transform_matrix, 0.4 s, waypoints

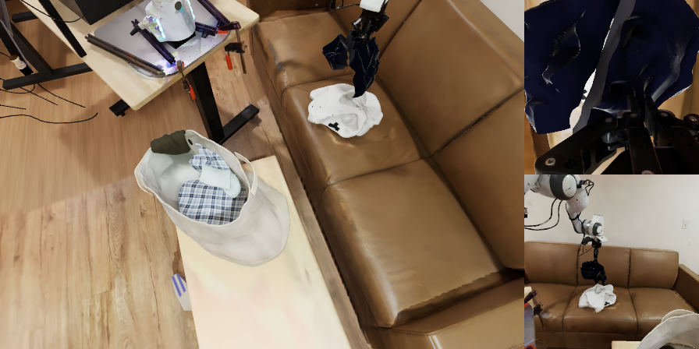R 601 408 404, 2 8 -100, 52 85 7, 10. Camera 948 -523 1137, -31 32 -90, 74 67 -2
matrix: -0.856 0.517 0.015 0.601 0.516 0.853 0.076 0.408 0.026 0.073 -0.997 0.404; gripper: 0.010

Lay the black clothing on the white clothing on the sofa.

matrix: -0.857 0.515 0.020 0.601 0.515 0.854 0.071 0.405 0.020 0.071 -0.997 0.299; gripper: 0.000
